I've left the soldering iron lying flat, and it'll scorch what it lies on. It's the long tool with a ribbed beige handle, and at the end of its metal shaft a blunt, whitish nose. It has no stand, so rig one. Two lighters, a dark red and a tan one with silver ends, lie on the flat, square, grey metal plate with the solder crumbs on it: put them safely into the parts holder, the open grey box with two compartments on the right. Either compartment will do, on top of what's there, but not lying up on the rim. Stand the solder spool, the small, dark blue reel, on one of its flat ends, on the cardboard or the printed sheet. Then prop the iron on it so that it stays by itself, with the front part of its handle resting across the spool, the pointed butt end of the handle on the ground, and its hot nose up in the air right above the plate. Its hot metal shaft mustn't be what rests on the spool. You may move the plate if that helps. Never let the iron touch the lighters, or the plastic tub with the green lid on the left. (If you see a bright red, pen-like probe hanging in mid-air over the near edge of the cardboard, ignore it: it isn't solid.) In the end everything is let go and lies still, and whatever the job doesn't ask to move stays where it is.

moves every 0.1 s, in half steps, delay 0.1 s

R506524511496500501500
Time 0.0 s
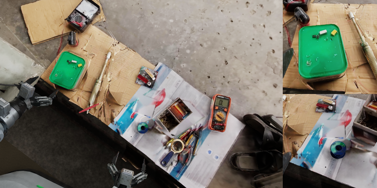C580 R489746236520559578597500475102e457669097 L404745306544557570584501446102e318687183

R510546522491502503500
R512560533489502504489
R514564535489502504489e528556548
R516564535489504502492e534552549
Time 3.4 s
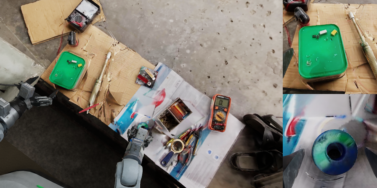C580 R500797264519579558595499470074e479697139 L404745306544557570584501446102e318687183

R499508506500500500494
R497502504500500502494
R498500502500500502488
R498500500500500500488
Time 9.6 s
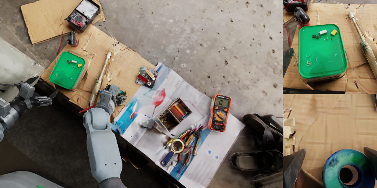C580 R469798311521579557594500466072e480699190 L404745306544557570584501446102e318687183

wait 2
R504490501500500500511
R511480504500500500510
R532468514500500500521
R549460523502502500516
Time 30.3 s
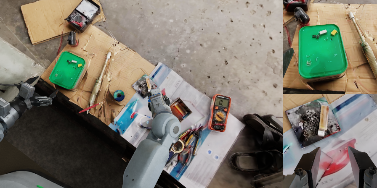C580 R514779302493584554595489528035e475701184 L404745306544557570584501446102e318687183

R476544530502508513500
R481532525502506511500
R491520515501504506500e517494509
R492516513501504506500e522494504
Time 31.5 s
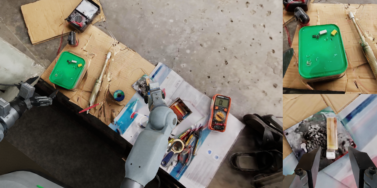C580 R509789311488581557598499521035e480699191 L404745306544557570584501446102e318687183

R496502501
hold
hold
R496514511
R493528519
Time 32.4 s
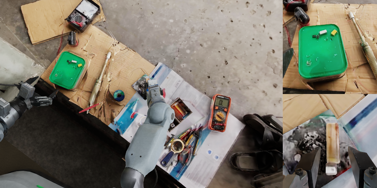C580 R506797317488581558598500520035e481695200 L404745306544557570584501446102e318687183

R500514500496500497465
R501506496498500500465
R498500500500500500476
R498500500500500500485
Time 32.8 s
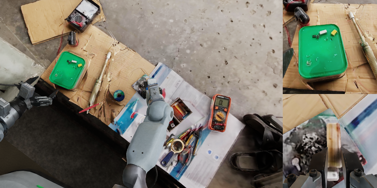C580 R507798317489581557598500520016e483694202 L404745306544557570584501446102e318687183

R498500500500500500485
R498502500500500500485
R498488498
R498474498
R500456502
R504446503
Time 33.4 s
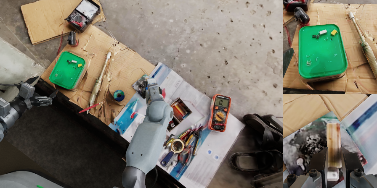C580 R506794317488582557598500520016e483695199 L404745306544557570584501446102e318687183

R501448504e519506471
R502456502e523502476
R502478498
R498492502
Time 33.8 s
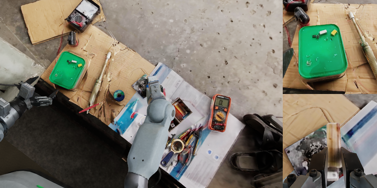C580 R507786317489581557598499520016e485696195 L404745306544557570584501446102e318687183

hold
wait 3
R499498496500498500490e499502496
R498490487503492496490e495508483
R500476476508488491490e489516461
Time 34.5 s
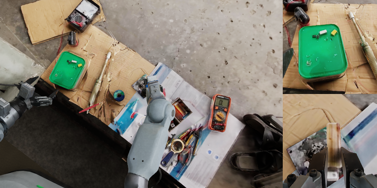C580 R506785316488581558597497524016e484697191 L404745306544557570584501446102e318687183

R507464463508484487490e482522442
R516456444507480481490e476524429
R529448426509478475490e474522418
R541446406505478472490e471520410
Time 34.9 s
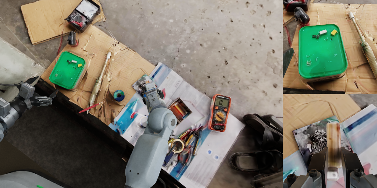C580 R509778305490580559592484537013e480700180 L404745306544557570584501446102e318687183

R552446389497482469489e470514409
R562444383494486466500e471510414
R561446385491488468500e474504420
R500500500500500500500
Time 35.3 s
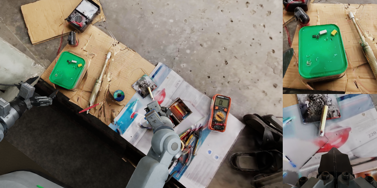C580 R520769282501584554581467549000e475703166 L404745306544557570584501446102e318687183

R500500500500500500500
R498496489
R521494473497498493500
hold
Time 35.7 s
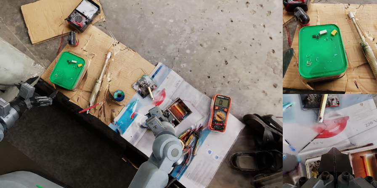C580 R520769282501584554581468549000e474703164 L404745306544557570584501446102e318687183

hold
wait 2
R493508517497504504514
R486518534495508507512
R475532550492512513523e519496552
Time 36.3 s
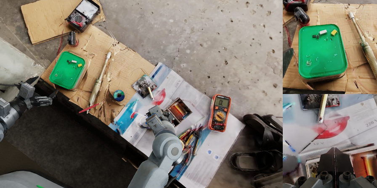C580 R519770285501585552583470547010e474703167 L404745306544557570584501446102e318687183

R474542554489512514516e526492559
R483536540490508508510
R483534536492508509508
R484536532494508509506
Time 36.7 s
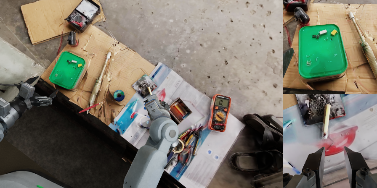C580 R514777293497588547588480543026e477702177 L404745306544557570584501446102e318687183

R488534530495508507505e513492539
R490528523495506505500e517492529
R496520513495504503500
R496516511495504503500
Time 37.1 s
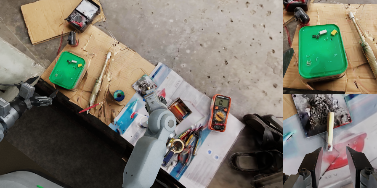C580 R512783298495589545591485540030e478701184 L404745306544557570584501446102e318687183

R496514511
R496514511498502502500
R496514509498502502500e515494509
R494512509499504504500e517494509
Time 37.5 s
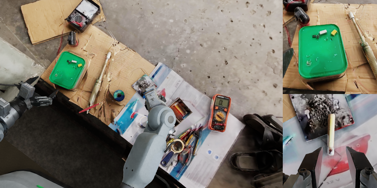C580 R510785301494590543592488538030e479700187 L404745306544557570584501446102e318687183

R501514506
R501512504
R499506504
R497502504
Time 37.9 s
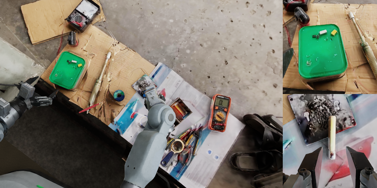C580 R511787301494590543592489537030e480699188 L404745306544557570584501446102e318687183

hold
hold
hold
hold
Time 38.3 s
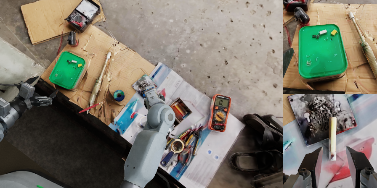C580 R510787301494590543592489537030e479699190 L404745306544557570584501446102e318687183

R499516508498504500500
R495532515498506500500
R493542519
R497548516500504502500
R500536510
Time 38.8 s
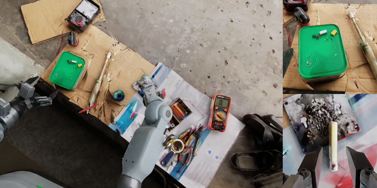C580 R510794305495590543593488534030e479698194 L404745306544557570584501446102e318687183

R497524504e518490513
R502510502498500500470e520494504
R507506495496498497470
R505502497498500500480
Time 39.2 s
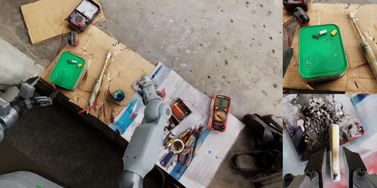C580 R509797306495590543593489534009e480696196 L404745306544557570584501446102e318687183

R503502496500500500492
R503502496500500500492
R503502496500500500492
R502486498
R500470498
R502450502
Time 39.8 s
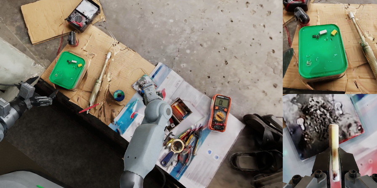C580 R509795306495590542593490534009e481697195 L404745306544557570584501446102e318687183

R500442502
R501446504
R499454504e517500483
R500474502e514500488
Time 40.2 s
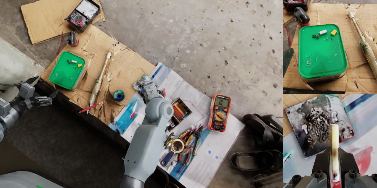C580 R510784306495590543594489534009e482697192 L404745306544557570584501446102e318687183

R500490500
hold
hold
hold
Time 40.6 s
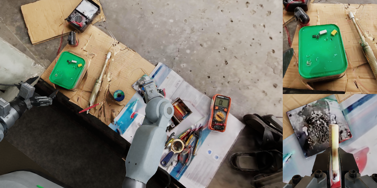C580 R509783305495590542593489534009e484698189 L404745306544557570584501446102e318687183

hold
R504482489498498498492
R510464477499496494492
R520444467502492488492
R522434457502490488492
R526438446502488486492
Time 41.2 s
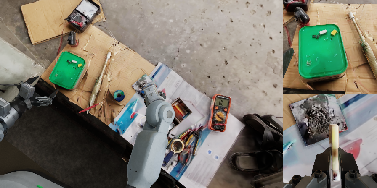C580 R512774299498591542591484538009e487698182 L404745306544557570584501446102e318687183

R529446442503486484492
R528470434500486486492e499506435
R528484434500486486492e487508439
R519494449502492490492
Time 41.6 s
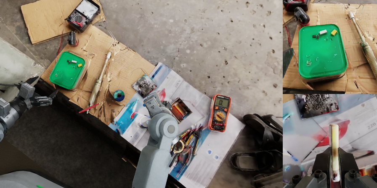C580 R519767287504590542584475547009e491698169 L404745306544557570584501446102e318687183

R521496453500492490492
R522496457502492490492
R522498459501494492492e478506466
R516500466499494494492e467510478
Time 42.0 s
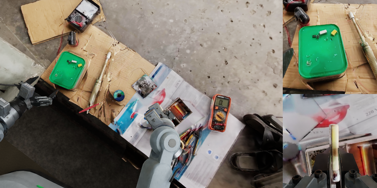C580 R523767277508590543580469552009e489699161 L404745306544557570584501446102e318687183

R505500481
R509498485501498496492
R509498485
R509500485501498496492
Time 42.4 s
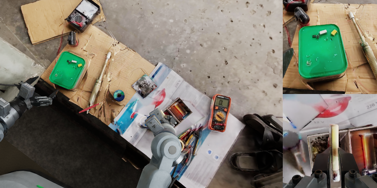C580 R524767274508590542578467553009e486700158 L404745306544557570584501446102e318687183

R510498488e481504491
R508498487501496496492e479506492
R506498487
R506500487
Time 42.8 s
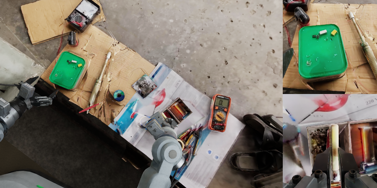C580 R526767271510590543576465555009e484700156 L404745306544557570584501446102e318687183

R503500492
hold
hold
hold
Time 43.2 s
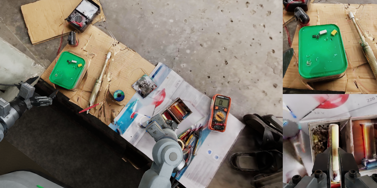C580 R526767270510590543576466555009e484700155 L404745306544557570584501446102e318687183

R502512500502498498492
R502526500
R501538496498498500492
R498536498498496502492
R500528500
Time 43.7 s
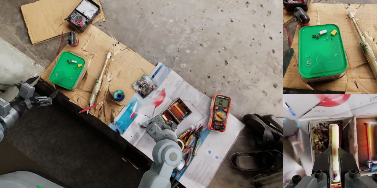C580 R526772270509590543575465557009e483700155 L404745306544557570584501446102e318687183

R502518502
R500514502
R497514504
R497516504
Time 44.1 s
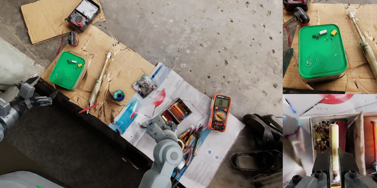C580 R527775270509590543574465557009e483700155 L404745306544557570584501446102e318687183

R498514502
R500512502
R500512502
R499508504500500500514e509498497
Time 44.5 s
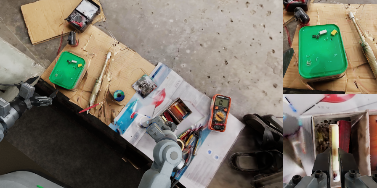C580 R527778269509590543574465557009e483700155 L404745306544557570584501446102e318687183

R499502504500498500510e511496498
R502500502500498500507
hold
hold
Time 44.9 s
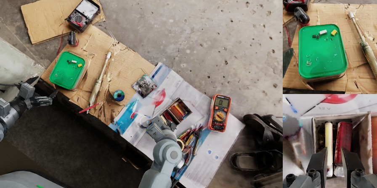C580 R526778270508590544574465557018e484700155 L404745306544557570584501446102e318687183

hold
hold
hold
hold
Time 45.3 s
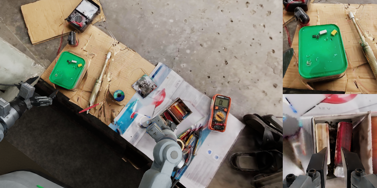C580 R526778270508590544574465557018e484700155 L404745306544557570584501446102e320688184

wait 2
R500488500 L519518497496498501491
R500476500 L538534495493494503491
R504464501 L554546491491492504479
R504462501 L557550490489492504484e539530531
R502464498 L556548492489494502489e529526540
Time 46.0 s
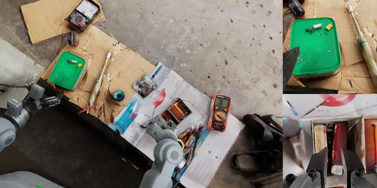C580 R526773270508590543574466558018e485700155 L412753305538562568587500451081e327693185

R502464498 L554550491491496504483
R502464498 L554554491489494504486
R502464500 L554556491489492504490e546526537
R502478500e490504500 L533534498493494503500e511514543
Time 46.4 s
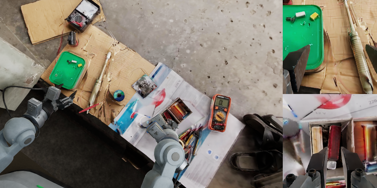C580 R526766270508590543574466558018e486699154 L422764303533568566590499456066e336698191

R502482500e485504503 L533538498493498505490
R498482502 L535550498491494506490
R502478500 L548562494489492504493
R502486500 L529540497493496503500e513510543
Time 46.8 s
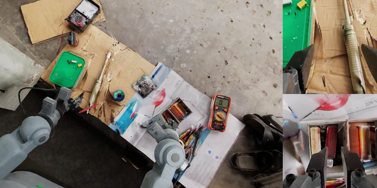C580 R526763270508590543574466558018e485700155 L430772303528573563591499460056e342701198

R504492501 L522540500493496505493e503506553
L521544506495496505493
L533546500491496503495
L521542498493496505500e520506538
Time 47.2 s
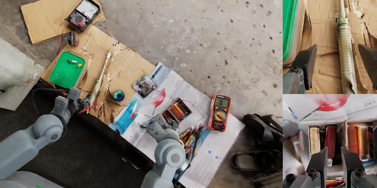C580 R526762270508590544574465558018e485700155 L434781302525576560593499463050e346703205

Re489504502 L512524500495496503500e500502543
Re489504502 L510520502
L512518502498498502500
L510520500
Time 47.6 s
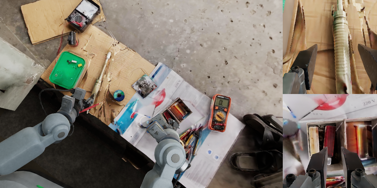C580 R526762270508590543574465557018e484700155 L437785302522578558594500465049e348703211

L510514502498498502500e494498544
L506514501e487496552
L507510505500500502500
L510514500
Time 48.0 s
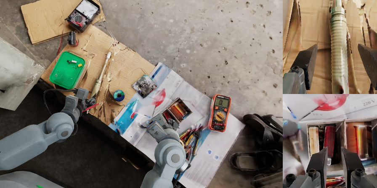C580 R527762270508590544574465557018e484700155 L438788303521579557594500466049e349703217

L506512499498498502500e499496530
L502506500e493496529
L501498504
hold
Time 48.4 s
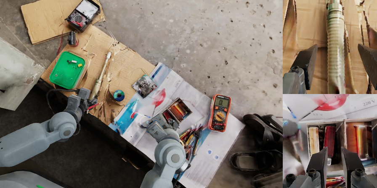C580 R526762270508590543574465557018e484700155 L439789303520580557594500467049e349703220

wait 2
L501510508
L503520515
L507530519
L508536522e513494543
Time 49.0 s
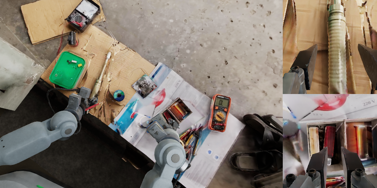C580 R526762270508590543574465557018e484700155 L440792305520580557594500467049e351702223

L506536523e510492546
L502530525502504502500
L501522514
L501516508
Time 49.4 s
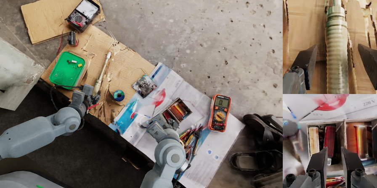C580 R526762270508590543574465557018e484700155 L441799309520580557594500466049e353702229

L504506503500500500460
L504500501500500500460e500498510
L502500500500500500462e496498509
L500500502500500500474
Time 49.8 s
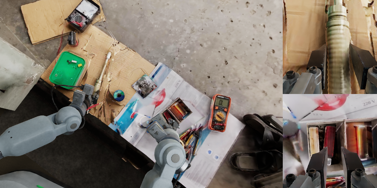C580 R526762270508590543574465557018e484700155 L441799309520580557594500466028e353701230

L500500500500500500474
L500500500500500500474
L500486500
L500472500
L506458499503504496490
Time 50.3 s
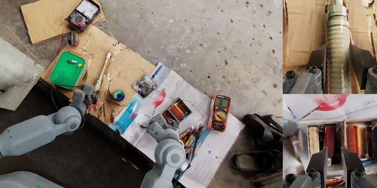C580 R526762270508590543574465557018e484700155 L441796309520580557594501466028e351701230

L511450498507508495490
L514454492511514496490
L521460487513518494490e459488515
L521470487511518494490e462488518
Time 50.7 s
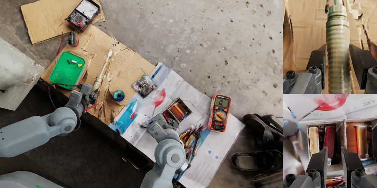C580 R526762270508590543574465557018e484700155 L442789308527576560591500459028e346700231

L518478489511518494490
L513484496507510495490
L503496494
L503498496
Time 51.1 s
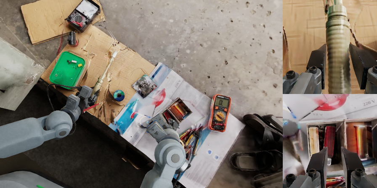C580 R526762270508590543574465557018e484700155 L444787307533572561588500452028e342698232

L504498499
L502498498
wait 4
L505500497502508500490
L512500492502514498490
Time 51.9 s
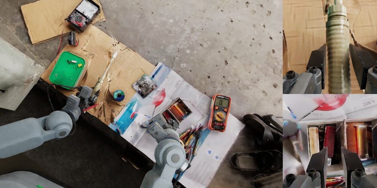C580 R526762270508590543574465557018e484700155 L445787307535572560587500450028e340698233

L516500491503524496490
L520498489505530495490
L518500489507532497490
L521502485505534497490
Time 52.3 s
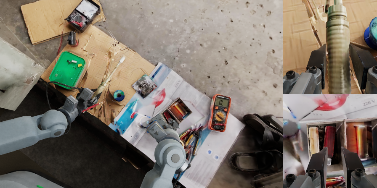C580 R526762270508590543574465557018e484700155 L449787303550569552573499431028e335695238

L521502485505534495490
L518502489507534495490
L519504487505534497490
L516504491504530499490
